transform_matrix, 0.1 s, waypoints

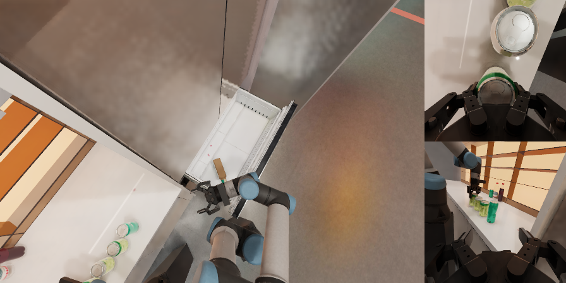R 289 -107 448, 15 97 -20, 97 -11 20, 85. L 183 497 350, -1 -1 -100, -68 -73 1, 62. Camera 233 -170 1432, 27 -13 -95, -46 -89 0
right matrix: -0.176 0.973 0.148 0.289 0.221 -0.107 0.969 -0.107 0.959 0.203 -0.197 0.448; gripper: 0.085
left matrix: 0.730 -0.684 -0.013 0.183 -0.684 -0.730 -0.007 0.497 -0.005 0.013 -1.000 0.350; gripper: 0.062

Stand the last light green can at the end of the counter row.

right matrix: -0.076 0.959 0.272 0.331 0.316 -0.236 0.919 -0.195 0.946 0.156 -0.285 0.419
left matrix: 0.729 -0.684 -0.009 0.183 -0.684 -0.729 -0.002 0.498 -0.005 0.007 -1.000 0.351; gripper: 0.048
